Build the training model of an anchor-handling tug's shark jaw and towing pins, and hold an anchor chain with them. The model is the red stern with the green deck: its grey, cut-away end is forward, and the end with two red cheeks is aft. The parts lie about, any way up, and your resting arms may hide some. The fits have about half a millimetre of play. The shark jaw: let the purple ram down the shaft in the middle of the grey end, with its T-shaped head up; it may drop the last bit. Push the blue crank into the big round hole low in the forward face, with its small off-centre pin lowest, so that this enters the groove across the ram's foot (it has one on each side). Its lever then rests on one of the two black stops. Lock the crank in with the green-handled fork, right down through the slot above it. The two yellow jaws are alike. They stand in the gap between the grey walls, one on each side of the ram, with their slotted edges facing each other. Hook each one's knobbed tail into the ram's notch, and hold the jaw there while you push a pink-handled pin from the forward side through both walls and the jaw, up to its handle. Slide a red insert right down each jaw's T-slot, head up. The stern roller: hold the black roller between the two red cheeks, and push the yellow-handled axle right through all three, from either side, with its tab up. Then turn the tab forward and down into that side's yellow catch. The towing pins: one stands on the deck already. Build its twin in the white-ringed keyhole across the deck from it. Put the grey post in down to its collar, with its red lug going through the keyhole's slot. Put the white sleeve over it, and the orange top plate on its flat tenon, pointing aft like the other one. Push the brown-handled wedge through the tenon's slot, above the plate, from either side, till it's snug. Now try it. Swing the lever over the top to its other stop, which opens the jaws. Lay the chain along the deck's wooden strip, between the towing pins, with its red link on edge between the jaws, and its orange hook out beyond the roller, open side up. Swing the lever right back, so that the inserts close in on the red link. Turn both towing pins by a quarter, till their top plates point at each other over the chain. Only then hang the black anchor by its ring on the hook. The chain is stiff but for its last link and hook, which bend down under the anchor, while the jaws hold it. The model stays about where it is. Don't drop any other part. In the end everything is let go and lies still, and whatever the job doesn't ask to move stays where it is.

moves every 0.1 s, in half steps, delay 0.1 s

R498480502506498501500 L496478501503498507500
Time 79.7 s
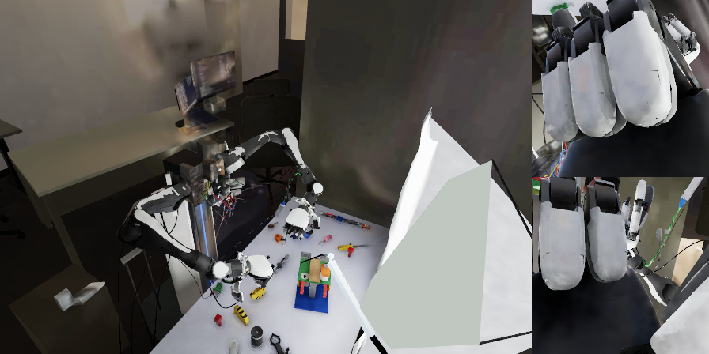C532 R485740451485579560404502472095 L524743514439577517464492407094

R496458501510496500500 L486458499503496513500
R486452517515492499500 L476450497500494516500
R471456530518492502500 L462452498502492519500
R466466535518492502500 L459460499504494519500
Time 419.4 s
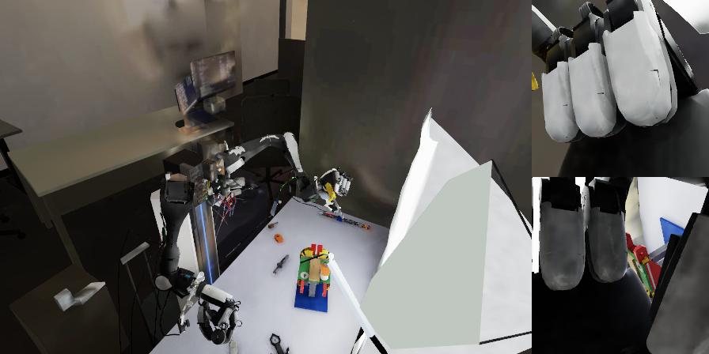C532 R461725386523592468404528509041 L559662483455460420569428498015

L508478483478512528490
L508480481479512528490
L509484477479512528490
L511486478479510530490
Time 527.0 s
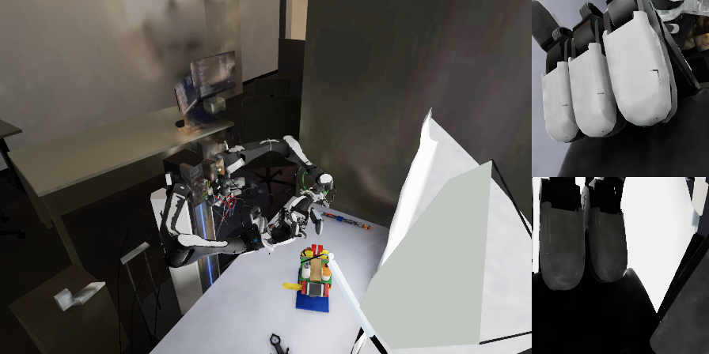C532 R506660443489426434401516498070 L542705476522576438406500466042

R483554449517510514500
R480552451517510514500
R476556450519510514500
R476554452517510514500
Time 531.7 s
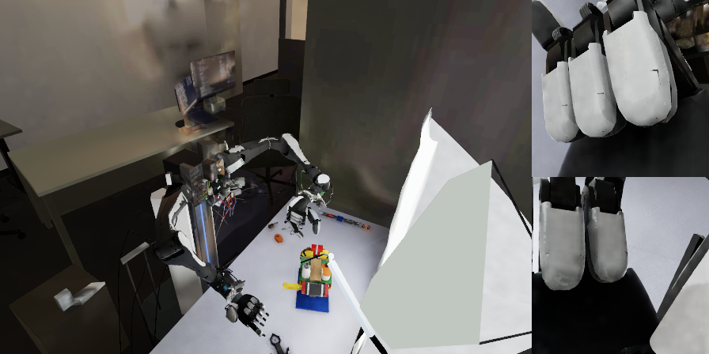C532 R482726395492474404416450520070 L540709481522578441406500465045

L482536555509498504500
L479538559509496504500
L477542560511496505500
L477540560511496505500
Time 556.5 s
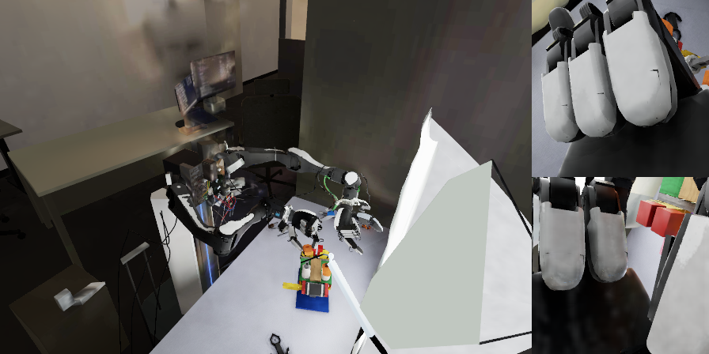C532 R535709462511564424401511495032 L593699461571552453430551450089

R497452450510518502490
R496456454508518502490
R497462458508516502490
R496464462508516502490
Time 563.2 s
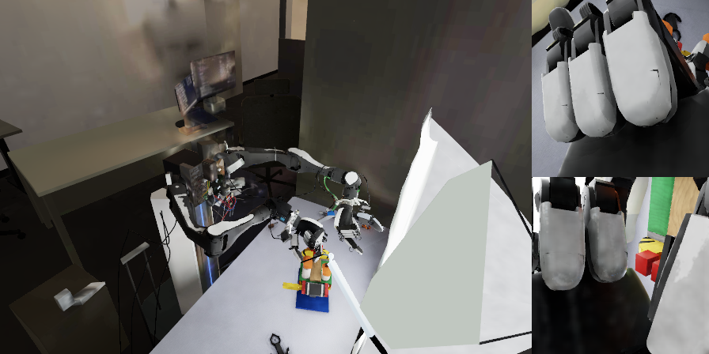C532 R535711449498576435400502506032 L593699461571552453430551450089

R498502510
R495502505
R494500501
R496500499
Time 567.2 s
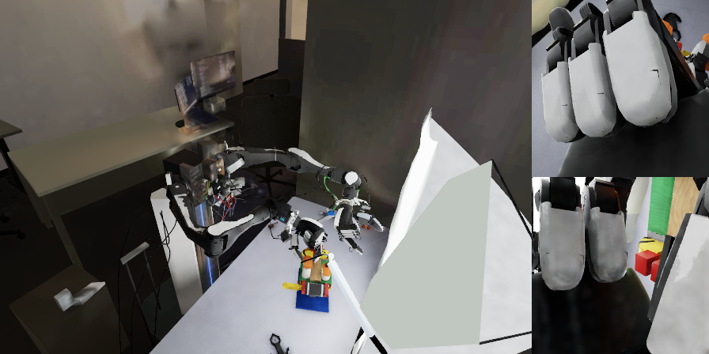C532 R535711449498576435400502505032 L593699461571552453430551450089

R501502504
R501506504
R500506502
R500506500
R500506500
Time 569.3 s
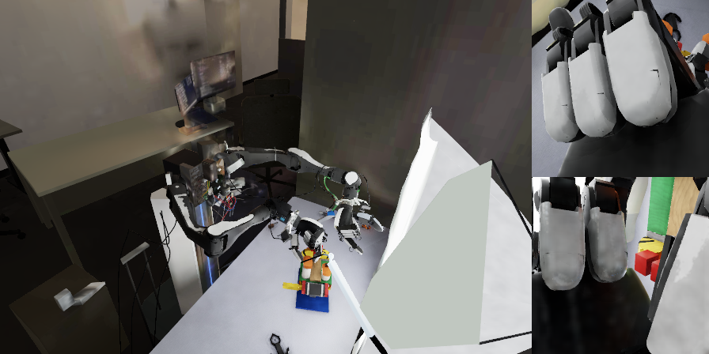C532 R535711449498576435400502505032 L593699461571552453430551450090

R500476500
R500466498
R502458498
R503460497495502495490
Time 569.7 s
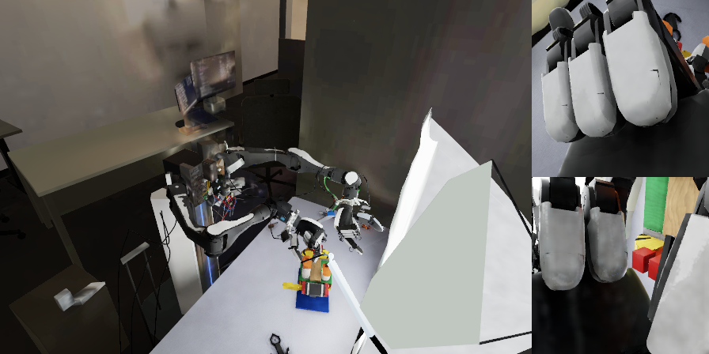C532 R534711449496578437400499505032 L593699461571552453430551450090

R502470498495502495490
R500478498
R500478498
R502478498
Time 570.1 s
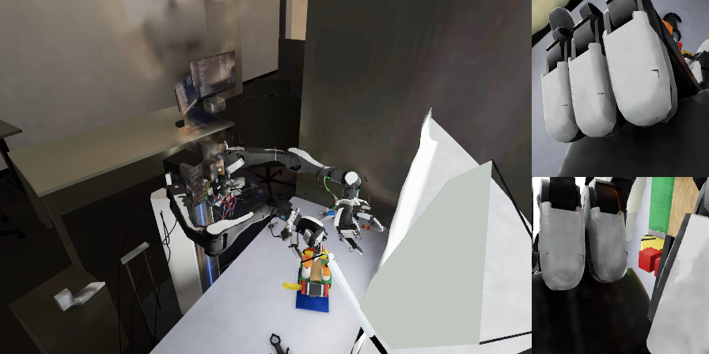C532 R534709449496578437400500506032 L593699461571552453430551450090

R502478498
R502484500
R502490500
R500494502
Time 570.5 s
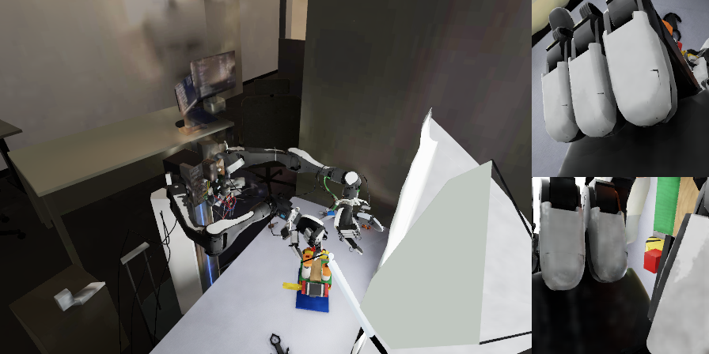C532 R534707449496577436400501507032 L593699461571552453430551450090

hold
hold
hold
hold
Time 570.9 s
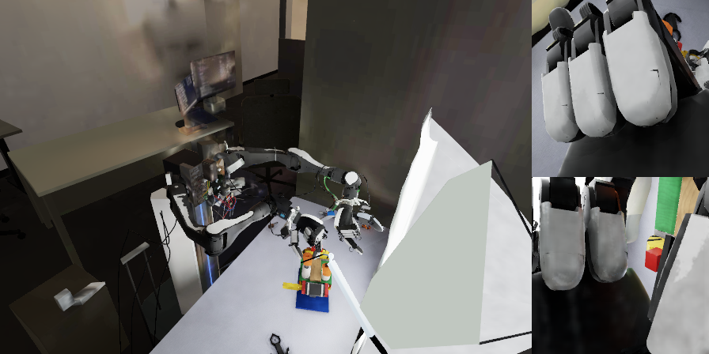C532 R534706449497576436400501507032 L593699461571552453430551450090

R500502500500498500490
R502504502500496498490
R502508502
R502510500
R502514498
R502514498
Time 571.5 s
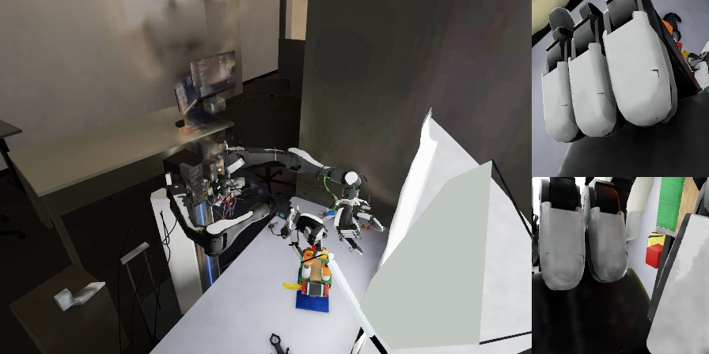C532 R535707450499576435400502504032 L593699461571552453430551450090

R500510498
R500506498
hold
hold
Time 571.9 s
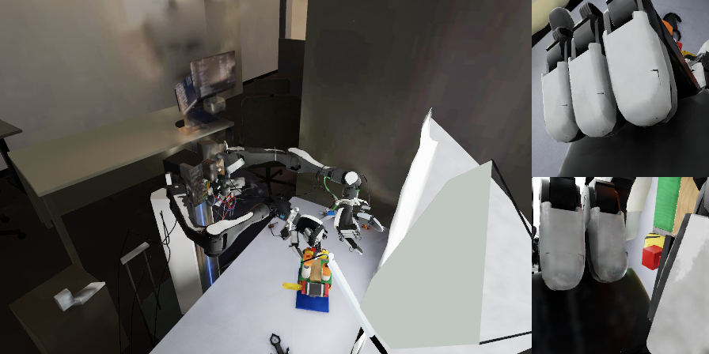C532 R535708450499576435400502504032 L593699461571552453430551450090

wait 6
R500504500
R500508500
R498510500
R498508500
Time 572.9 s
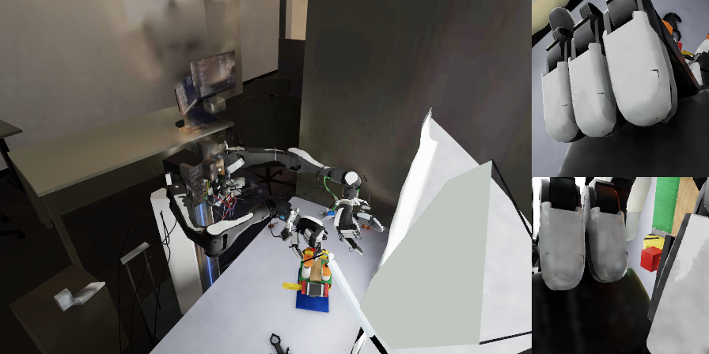C532 R535709449499576435400502505032 L593699461571552453430551450090

R500508500
R500508500
R500508500
R500508500498500502490
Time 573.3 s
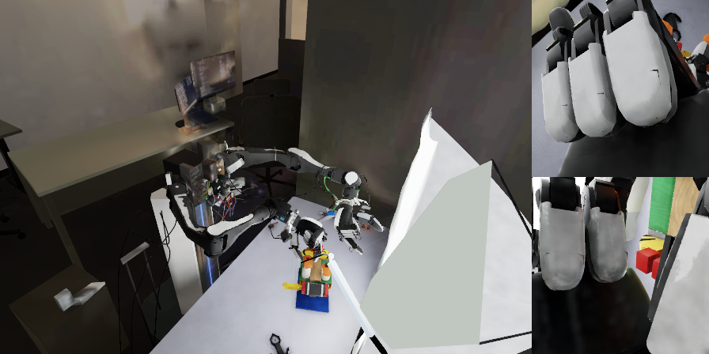C532 R535711449499576435400502505032 L593699461571552453430551450090

R500504500
hold
hold
hold
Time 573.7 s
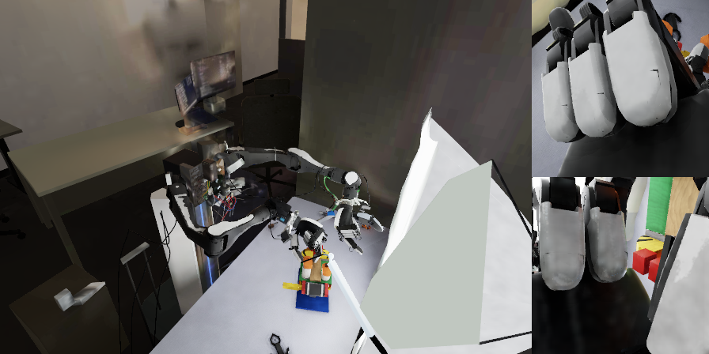C532 R535711450498576435400502504032 L593699461571552453430551450090

hold
R498500498
R499500496
R500498498
R506496501
R503500505
R496502507
R495502505
R494502501
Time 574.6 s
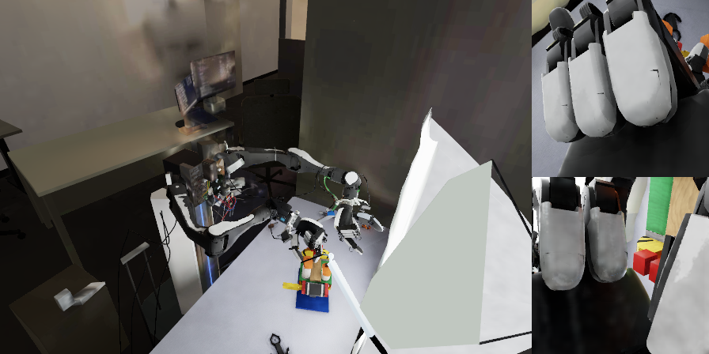C532 R535711450498576435400502505032 L593699461571552453430551450090

R497500497
hold
R500502498
R502504498
R502506498
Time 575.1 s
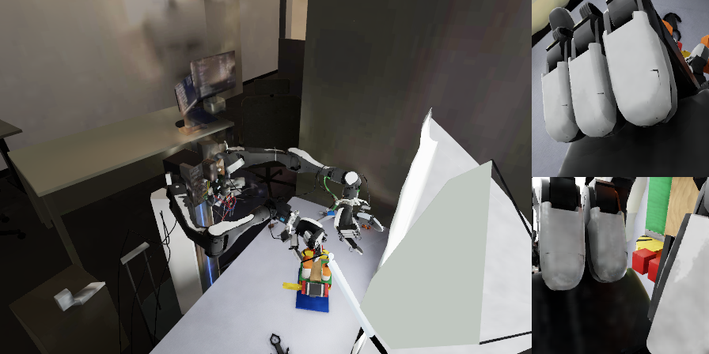C532 R535712450498576435400502505032 L593699461571552453430551450090

R500506500
R500504498
hold
hold
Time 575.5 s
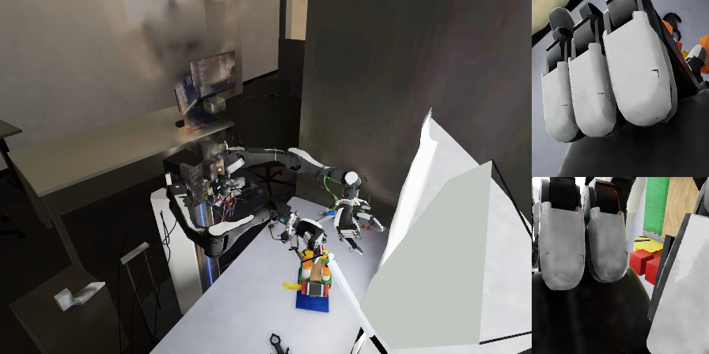C532 R535712450498576435400502504032 L593699461571552453430551450090

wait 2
R498504498
R497506495
R498508498
R500508502
R500508502
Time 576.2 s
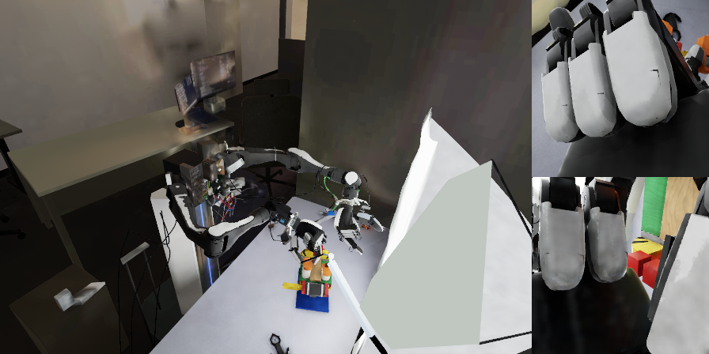C532 R535714449498576435400502504032 L593699461571552453430551450090

R500508500
R500504500
hold
hold
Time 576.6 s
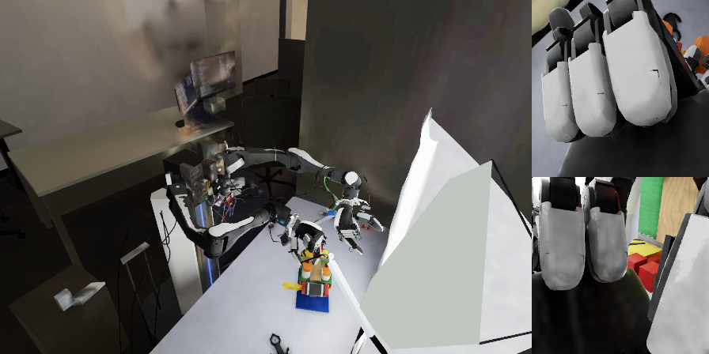C532 R534715449498576435400502505032 L593699461571552453430551450090

hold
R500506502
R500512502
R500512500
R500510500
R500508500
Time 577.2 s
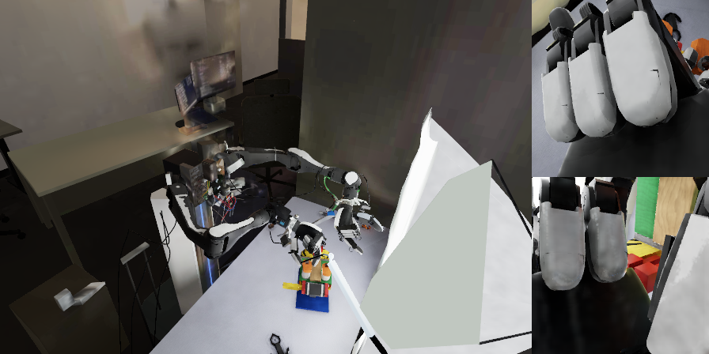C532 R534716449498576435400502505032 L593699461571552453430551450090

R500508500
R500510500
R500506500
hold
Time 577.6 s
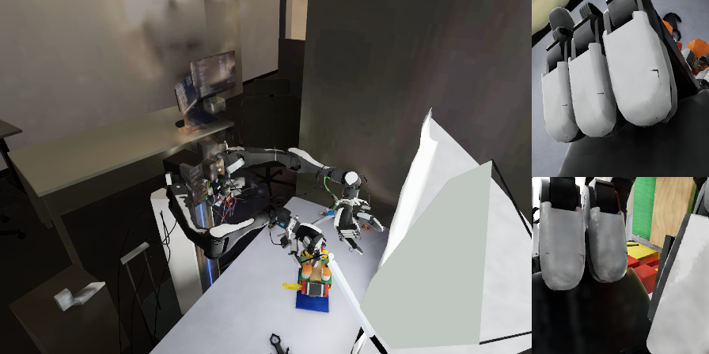C532 R534718449498576435400502505032 L593699461571552453430551450090

hold
hold
R500502500502502500523
R500502500502502500523
R500500500500500500519
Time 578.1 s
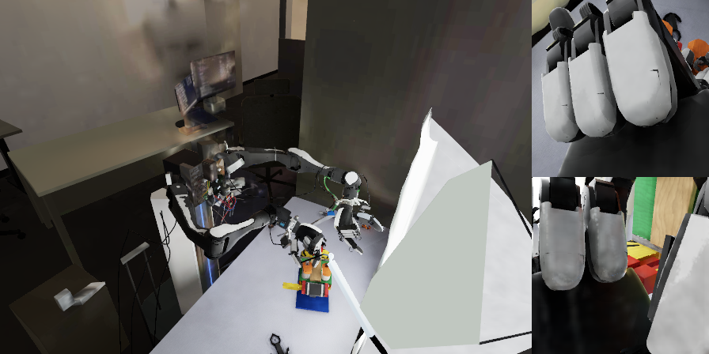C532 R535718449498576435400502505035 L593699461571552453430551450090

R500498500500500500511
R500500502500500500508
R500498502500500500506
R500498502500500500505
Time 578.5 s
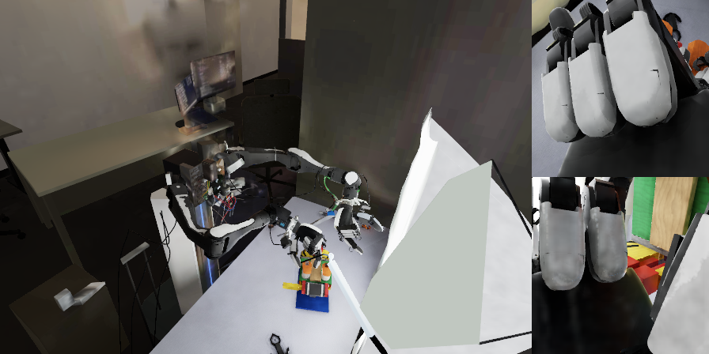C532 R535718449498576435400502505044 L593699461571552453430551450090

R500500500500500500505
R500500500500500500505
R501492506500500500505
R500482510
R500474516
R502466521
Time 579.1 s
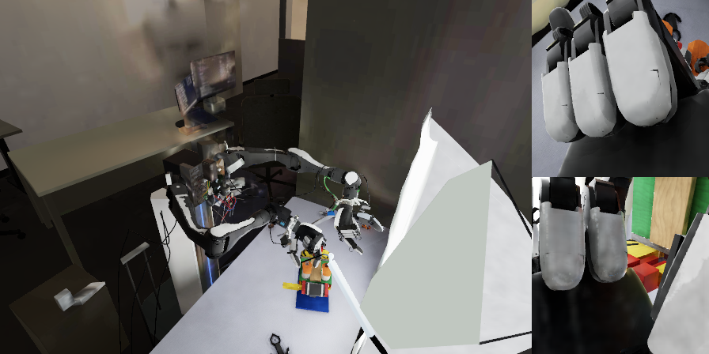C532 R534717450497576435400501506045 L593699461571552453430551450090

R503464525
R502462527
R502476519
R502490511
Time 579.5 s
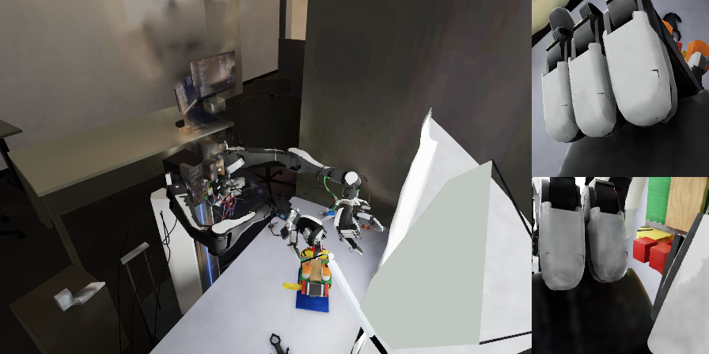C532 R534711453497576435400501506045 L593699461571552453430551450090

hold
hold
hold
L490512516503504503460
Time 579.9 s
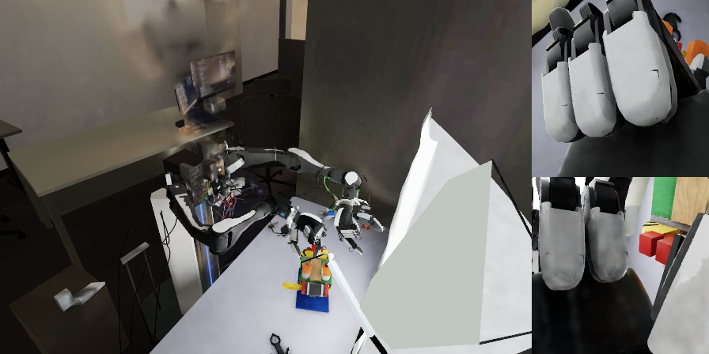C532 R535709454498576435400502506045 L593699461571552453430551450090

L480524535507506504460
L470532553510510502460
L467534565512512501460
L473530560511510498472
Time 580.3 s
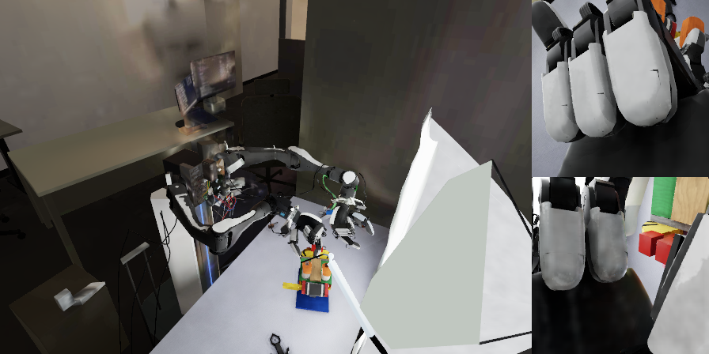C532 R535709454498576435400502506045 L588702466568555451427551456046

L473528560509508496485
L468530563509510496500
L465530566509510496500
L467532568511508496500
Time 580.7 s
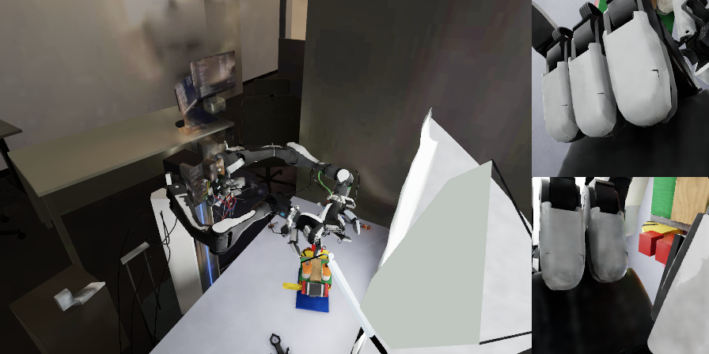C532 R535709454498576435400502506045 L583707475566556449425555463025

L465532568511510496500
L465532566509510498500
L465532566510510500500
L463532568512508501500
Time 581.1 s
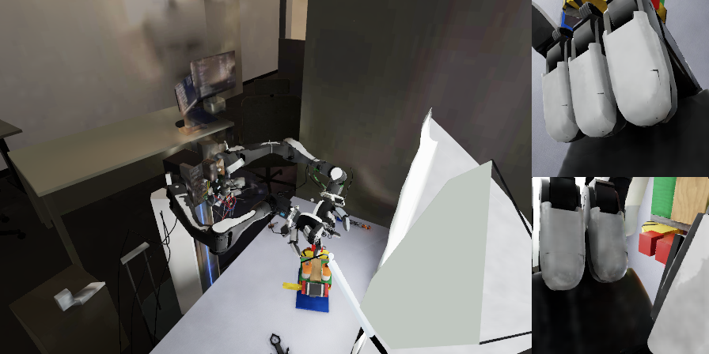C532 R535709454498576435400502506045 L575713488563558448424559474025

L462530563510508500500
L459530565510510502500
L461530565511510505500
L462528563511510506500
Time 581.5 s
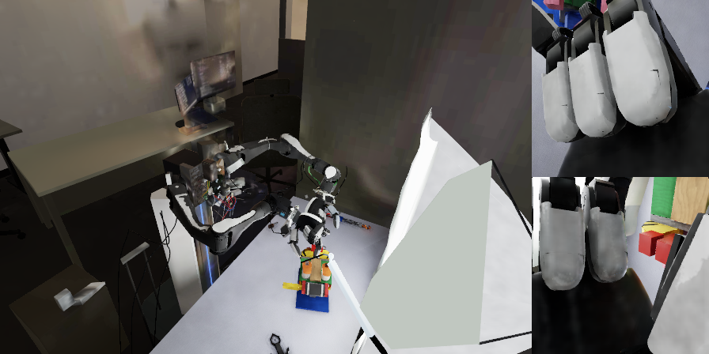C532 R535709455498576435400502506045 L567719499558562448422560483025

L460528561511510506500
L458530562513510507500
L460528561513510507500
L460528561512512509500
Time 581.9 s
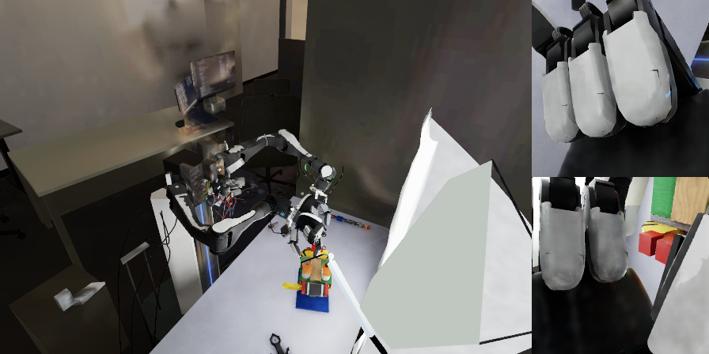C532 R535709455498576435400502506045 L559724510552568448418557494025

L458530560512512509500
L458530558512510509500
L458528558512510509500
L458528560514512509500
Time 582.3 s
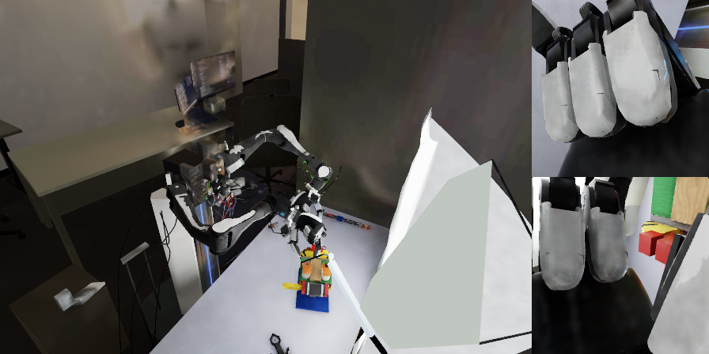C532 R535709455498576435400502506045 L551730520543575449415553505025

L458528558514512509500
L457530558514512511500
L457530558514512511500
L457530558514512511500
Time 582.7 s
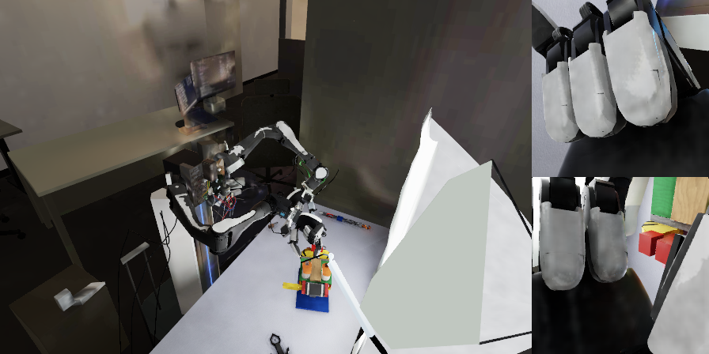C532 R535709455498576435400502506045 L544734530535580452413547516025

L457530556514512511500
L455532556516512512500
L456532552516514512500
L456532552516514512500
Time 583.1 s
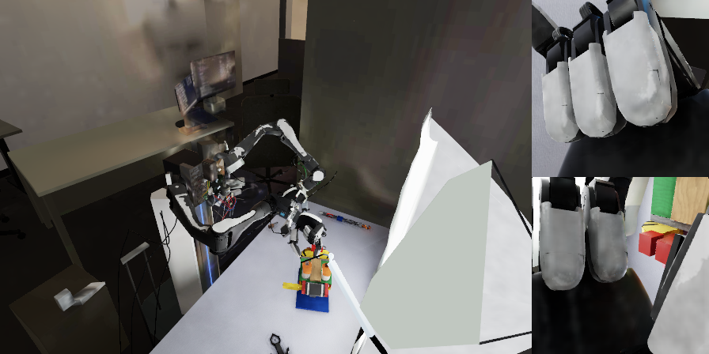C532 R535709455498576435400502506045 L535741542523587457412538529025

L455532556516514512500
L453532555516516512500
L453534555516516512500
L453534555516518512500
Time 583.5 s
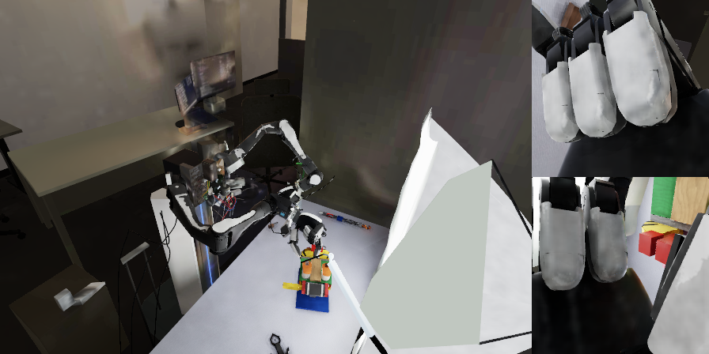C532 R535709455498576435400502506045 L527746552513592464413528541025

L455534554516516510500
L456534550518516510500
L460530544518516510500
L465526537514516509500
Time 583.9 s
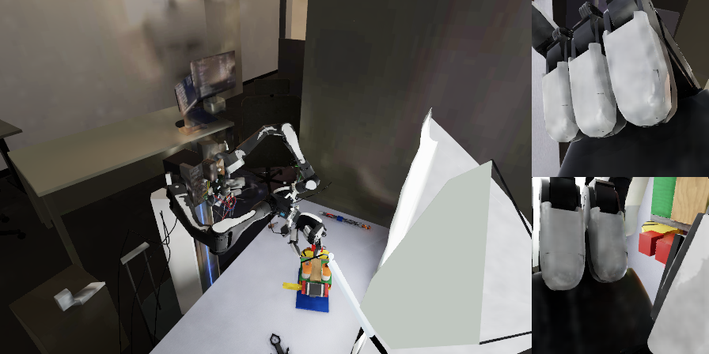C532 R535709455498576435400502506045 L520752561505596472417519552025

L471520528510512508500
L479520522511512506500
L484520517511512505500
L487518512509512504500
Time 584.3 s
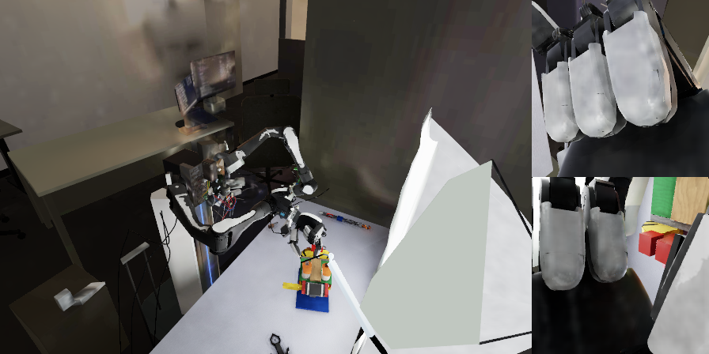C532 R535709455498576435400502506045 L514756568497598482421509561025

L489516506507508504500
L490514506505508503500
L493510505503506503500
L495510503505506503500
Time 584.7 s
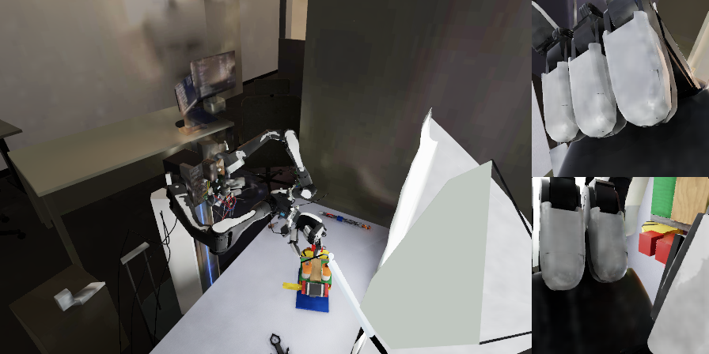C532 R535709455498576435400502506045 L512759569494599487425505566025

L498514502507508504500
L498514500505510503500
L496508499502506502500
L498504500
